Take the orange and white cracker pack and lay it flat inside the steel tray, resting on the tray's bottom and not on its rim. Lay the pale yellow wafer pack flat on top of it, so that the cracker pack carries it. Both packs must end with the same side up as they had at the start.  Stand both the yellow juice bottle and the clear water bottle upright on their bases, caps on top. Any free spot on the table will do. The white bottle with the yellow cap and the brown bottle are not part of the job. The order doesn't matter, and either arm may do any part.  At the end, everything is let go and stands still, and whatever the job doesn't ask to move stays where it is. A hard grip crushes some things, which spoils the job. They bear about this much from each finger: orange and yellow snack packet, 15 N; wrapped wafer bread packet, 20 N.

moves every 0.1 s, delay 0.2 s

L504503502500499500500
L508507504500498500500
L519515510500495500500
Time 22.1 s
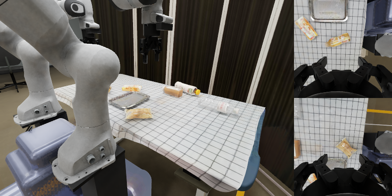C523 R505530428500600499440499420085e432444336 L407531503500600498437498422085e333444413

L529524514500492500500
L528524512499493501500
L533528513498492501500
L536529516498491501500
L541530519498490500500
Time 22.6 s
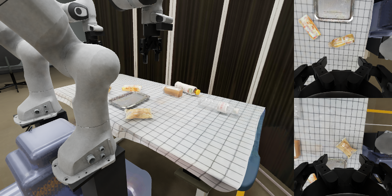C523 R505530428500600499440499420085e432444336 L413536507500600500442500419085e338441418

L534525515498492500500
L535526516498492500500
L536528517498491500500
L540530519498490500500
L533526515498492500500
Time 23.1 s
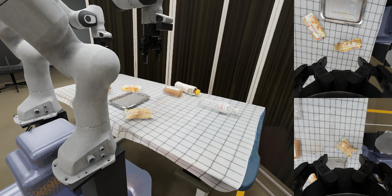C523 R505530428500600499440499420085e432444336 L423545512500600501450501413085e348437429

L535528516498491500500
L537529518498490500500
L540531520498489500500
L533526517498492500500
L534529518498492501500
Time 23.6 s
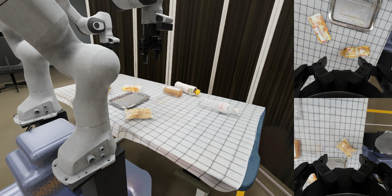C523 R505530428500600499440499420085e432444336 L435553517500600500459501409085e359436441

L535530520499491501500
L538532522500490501500
L531527519500492501500
L533529519500492501500
L535531520500492501500
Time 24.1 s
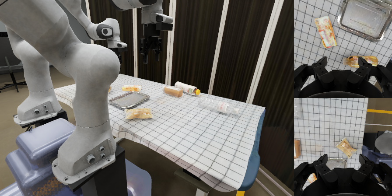C523 R505530428500600499440499420085e432444336 L446562522500600499469499405085e369439453

L539533522501491501500
L533528518500493501500
L534531518500493501500
L534532518500492501500
L534532519501492501500
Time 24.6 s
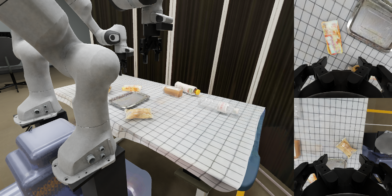C523 R505530428500600499440499420085e432444336 L456570528500600499478499403085e379443464

L530529517501494501500
L525528515501495501500
L520525514501496501500
L517523513501496501500
L514520512502497501500
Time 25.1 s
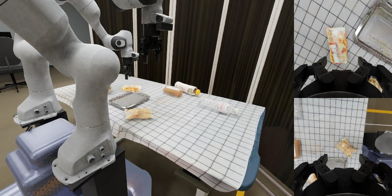C523 R505530428500600499440499420085e432444336 L464578532500600498485498401085e386449472

L513518510502497501500
L511516509502497501500
L510515507
L508515507
L507515507
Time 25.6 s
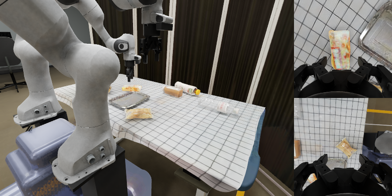C523 R505530428500600499440499420085e432444336 L467583533500600498488498401085e390453475

L506514507
L505511506
L504509506
L504507505
L504506505
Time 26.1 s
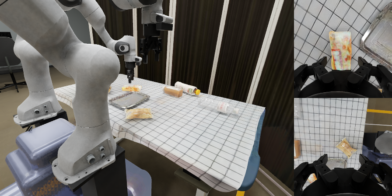C523 R505530428500600499440499420085e432444336 L468585534500600498489498401085e392454476

L504506505
L504506504
L503505502
L501503501
hold
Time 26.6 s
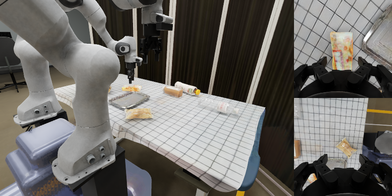C523 R505530428500600499440499420085e432444336 L469587535499600500489500401085e393455477

hold
L499498500
L499498500
L499498499
L499498499
L499498499
L499498499
L499498499
L499498499
R505502501 L500501500
R510504501 L500503500
R524509503501500502500 L502508501
R537515505502500503500 L504513503
R535515504 L504513503
R541518504501500503500 L504517503
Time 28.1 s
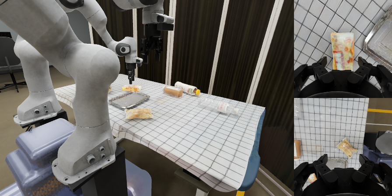C523 R508530428499600501440500420085e434443337 L469587535499600500489500401085e394456477

R544520506500500503500 L505519504
R549521507501500503500 L505521504
R539517506 L505518504
R541518506500500503500 L505518504
R542519507501500503500 L504518504
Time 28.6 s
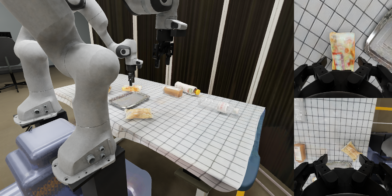C523 R521536429496600504439500421085e442439345 L470592536499600500489500401085e395458479

R547520509502500503500 L504519503
R538517507501500503500 L504516503
R540519507501500504500 L503515502
R543520508502500504500 L503514502
R548521510503500504500 L502514502
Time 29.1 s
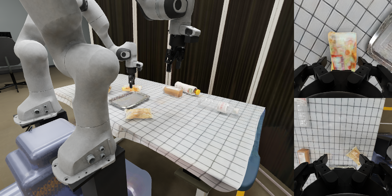C523 R534540430493600505439500421085e452437355 L470596536499600500489499401085e397460480

R540518507502500503500 L502512502
R541520507501500503500 L502510501
R543521508502500503500 L502509501
R548522509502500504500 L502508501
R540519507502500503500 L501507501
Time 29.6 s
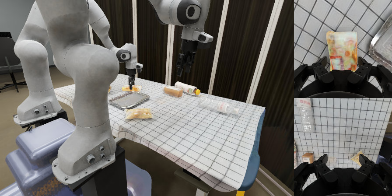C523 R547545432490599508439500421085e462437365 L470598535499600500489499401085e397461481

R543520507501500503500 L501507501
R544521508502499503500 L501507502
R548522509502499504500 L501506501
R539519506501500504500 L501506501
R540521505501500504500 L502506501
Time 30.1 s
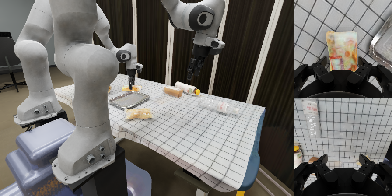C523 R561551435487599511438501421085e473440375 L470599536499600500489500401085e398461481

R541521506501499505500 L502504501
R545521507502499506500 L502502501
R537518506502499505500 L501500501
R539519506502500505500 L501499502
R541521506502500505500
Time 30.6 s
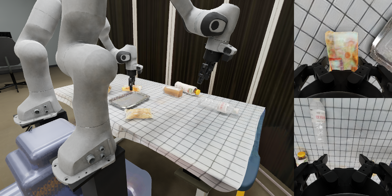C523 R575556436485598514438501422085e484445384 L470600535499600500489500401085e398462482

R545522508502499506500
R537518506502499505500
R539520507502499505500
R541521509503499505500
R545522510503499505500
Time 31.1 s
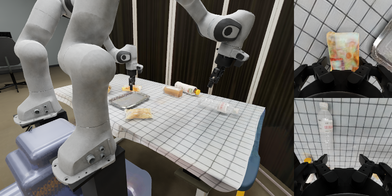C523 R587561437482597516437501422085e494453390 L470600536499600500489500401085e398462482

R537519508503499505500
R538522508503499505500 L499500499500501500486
R540524509503499505500 L499500499500501500486
R542525510503499505500 L500500499500500500490
R542529509503499505500
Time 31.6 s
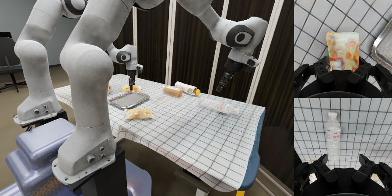C523 R601567439478596518437500422085e507465393 L470600536499600500489500401072e398462482

R541533509504499505500
R531531508503499504500 L499498499
R522528506503499503500 L499495498
R513519506502499502500 L499483498
R507510506502499502500 L498472498
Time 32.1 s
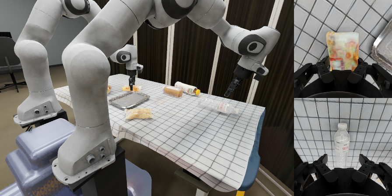C523 R612576440475595520437500423085e517478395 L470600536499600500489500401071e398462482

R504504505502499502500 L498472498
R502501504502499502500 L497465497
R502501502502500502500 L496464495
R501503501502500502500 L496465494
R501504501 L496468493
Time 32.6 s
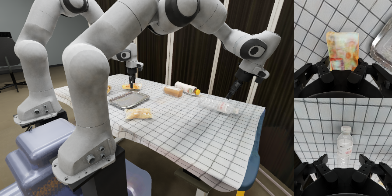C523 R614577441475595520437500422085e519483395 L471594537500600502489502401071e397460480

R501504500 L496472492
R501503501 L495478491
L495480491
L495482491
R499498501 L495481491
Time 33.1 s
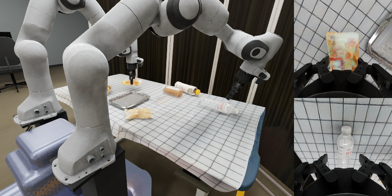C523 R614579441474594521437500422085e520485394 L471587538499600502489502401071e394457478

R499498500 L495480491497500500500
L495482491497500500500
R498499499 L496484491497500500500
R498499499 L496487491497500500500
R498499499 L496489491497500500500
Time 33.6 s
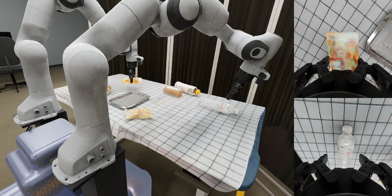C523 R614579442474594522437500422085e521485394 L471584538499600503489502401071e393455477

R498499499 L496490491497500499500
R498499499 L496490491497500499500
R498499499 L496491492
R498499499 L496493494
R498499499 L496496496
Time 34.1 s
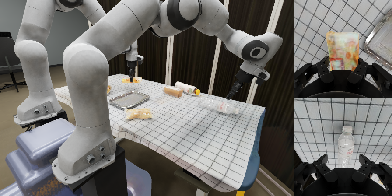C523 R614579442474594522437500422085e521485394 L471582537499600501489501401071e393455476

R498499499 L496499499
R498499499 L498502500
R498499499 L499503501
L501502501
L503501501
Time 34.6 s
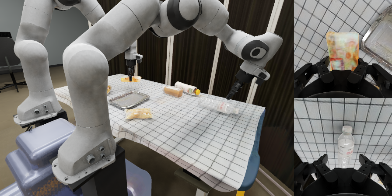C523 R614579441474594522437500422085e521485394 L469581535499600500489500401071e391453475

L503501501
L503501501
L503501502
L502501502
R502501499 L502501502
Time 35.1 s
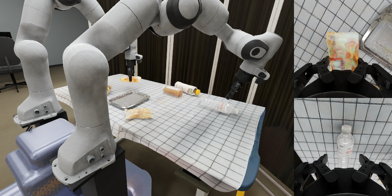C523 R614578441473594522437500422085e520484394 L469581535499600499489499401071e391453475

R502501499 L502501502
R500505500 L502501499500498500500
R499509502 L503501495500496500500
R495518504500501500500 L503502486500491500500
R493526506500502499500 L503503476501486500500
R491535509 L502504464501480500500
R490539511501503499500 L501503454501476500500
R491539512 L498501448501473501500
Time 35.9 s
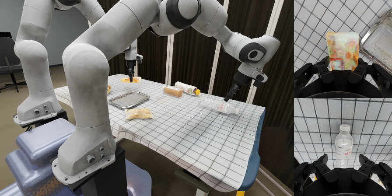C523 R611584441473594521437499423085e520484395 L471582531500600499499499400071e392453473

R493539512 L496498447502472501500
R496533510 L494497449502472500500
R498527509 L494497450502471500500
R500519507 L493498451502471500500
R502514507 L493498452502471500500
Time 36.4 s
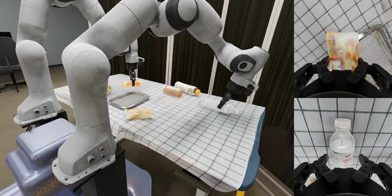C523 R606595444473594520436498423085e519485398 L473584512499600498531498405071e392450467

R504509506502501499460 L493499452502471500500
R505507506502501499460 L493499452502471500500
R506506506502501499460 L494500453502471500500
R506506506502500499466 L494502454502472500500
R505506506501500499476 L494509461501476499500
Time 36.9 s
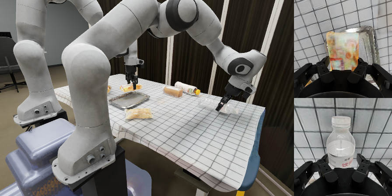C523 R605597444473594521436498424067e519486398 L472585496499600498559499419071e391447460

R505507505501500499483 L494516469501480499500
R504503505501500499484 L494524481501486499500
R504498505501500499485 L494531490501490500500
R503484504501500499485 L496532496501494500500
R503469504 L498530499501496500500
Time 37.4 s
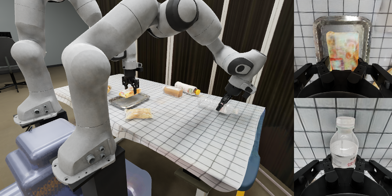C523 R606597444473594521436499423053e519485398 L471590483500600498578499437071e393447456

R502466504 L500523500501497500500
R502455503 L501515500
R501450502 L502509500
R498449500 L503505500
R496452498 L503504500
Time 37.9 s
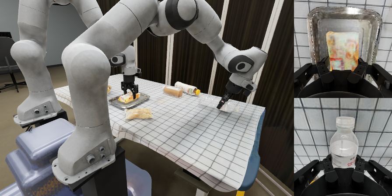C523 R607592446476594522436502423052e518484398 L470597482500600498579499439071e397450458

R495457496499501502490 L503504500
R494464495498501503490 L503505500
R494468494497502503490 L502505499
R494471493497502503490 L502504500
R495471493497502502490 L501503500
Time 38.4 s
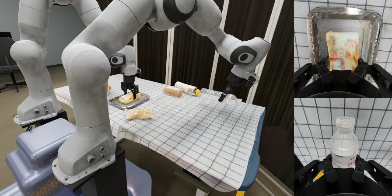C523 R608583447476594524436503423052e517480397 L470598482500600498580499440071e397450458

R496470493497501502490 L501501502
R496470493497501502490 L501500502
R495471493497501502490 L501499502
R496474494498502502490
R496476494498502502490
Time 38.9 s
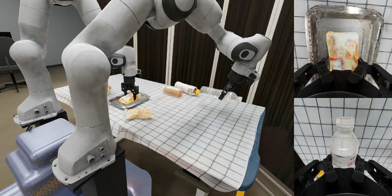C523 R607580447475594524437503423052e516478396 L471599482500600499580499440071e398451457

R496479494498502502490
R495480493497502503490
R495480493497502503490
R495480493497502502490
R498481495
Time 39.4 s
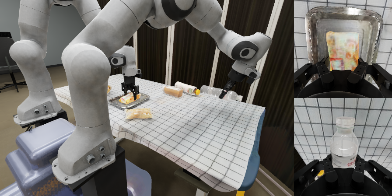C523 R607579446475594523436502423052e516477396 L471598482500600499580499440071e398451457

R499485497
R499492498
R499500499
R499505500
R499506500
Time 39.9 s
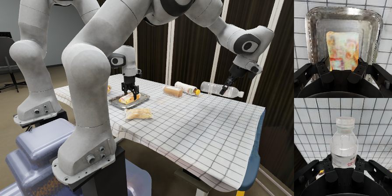C523 R607572445475594522435500424052e514475395 L471598482500600499580499440071e398451457

R500506500
R501504501
R502503502
R503502502
R503502502
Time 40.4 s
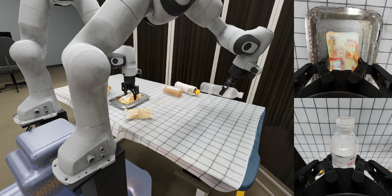C523 R606573445474594521435499424052e514475395 L471598482500600499580499440071e398451457

R503502502
R503502502
R503501502
R503501502
R503500502
R502500501
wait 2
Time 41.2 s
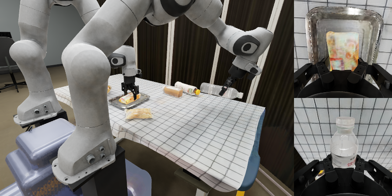C523 R606574445474594522435500424052e514475395 L471599482500600499580500440071e398451457

hold
R498499501500499499490 L500500499500500500514
R495499502499498497490 L500500499500500500514
R488497504497497492490 L500500499500500500510
R479496506494496488490
R466492508491494484490 L500498499
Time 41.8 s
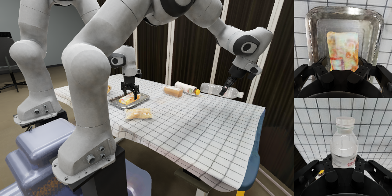C523 R608574446477595521435501424052e512474396 L471599482500600499580500440085e398451457

R454487508490493481490 L500496500
R447483507489494479490 L499491500
R443481503489495478490 L499486500
R442481499489495477490 L499476500
R443483496490495477490 L499467500
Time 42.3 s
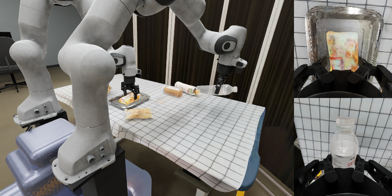C523 R602574453498600509444507417052e503466401 L471598482500600499580500440085e398450457

R445484495490496477490 L494460503499499500500
R447485495491496478490 L488456507498498501500
R450486496492496479490 L477459513496496501500
R453487497493496480490 L468464517494495502500
R462490495495497485490 L468474514494496501500
